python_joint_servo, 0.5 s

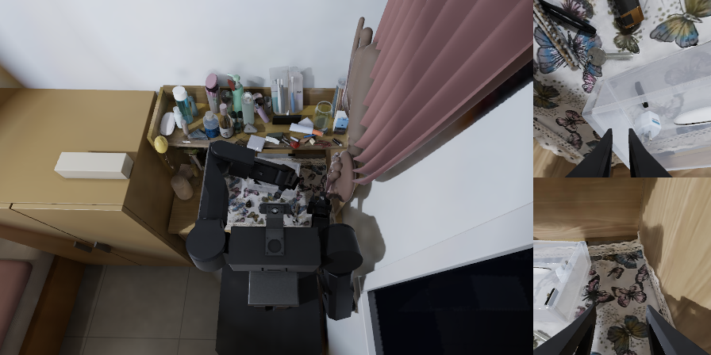R joints 23 9 11 -129 2 -20 37, 318 -213 143, 93 -9 -36, -10 -100 0, 43. L joints 81 -2 -109 95 -63 -56 36, 387 -82 108, 13 -16 -98, 53 85 -7, 14. Camera -193 27 1303, 46 0 -89, 2 -100 1
right.servo_j([0.394, 0.155, 0.194, -2.252, 0.035, -0.348, 0.652])
right.gripper.move(0.043)
left.servo_j([1.414, -0.035, -1.909, 1.664, -1.094, -0.983, 0.636])
left.gripper.move(0.014)

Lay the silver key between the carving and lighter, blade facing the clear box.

right.gripper.move(0.044)
left.servo_j([1.404, -0.012, -2.031, 1.805, -1.213, -0.923, 0.559])
left.gripper.move(0.015)
